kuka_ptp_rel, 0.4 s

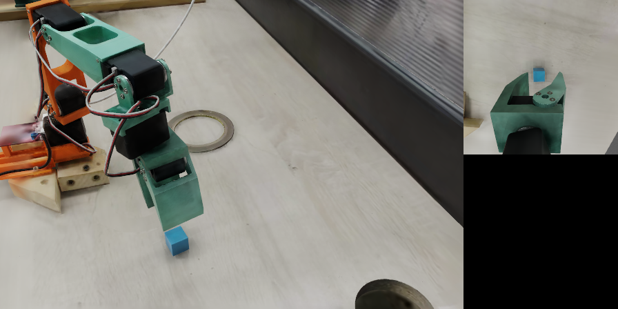R joints 58 1 -4 82 -7, 102 -159 66, 5 -8 -100, 30 -95 9, 35. Camera 94 -456 367, 17 75 -63, 97 -22 0

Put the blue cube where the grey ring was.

PTP_REL {A1 0.61, A2 0.35, A3 0.43, A4 -0.64, A5 0.29}
GRIP(35.0)
